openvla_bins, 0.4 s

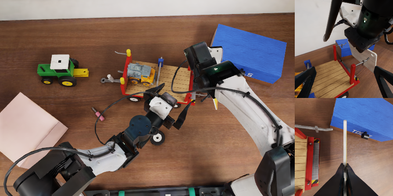R 222 -66 807, 37 -12 92, 93 2 -37, 4. L 86 -6 758, 64 -69 35, 77 59 -24, 98. Camera 898, 0 -36 -93

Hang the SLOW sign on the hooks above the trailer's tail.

128 128 128 128 128 128 0 128 129 128 128 127 128 253
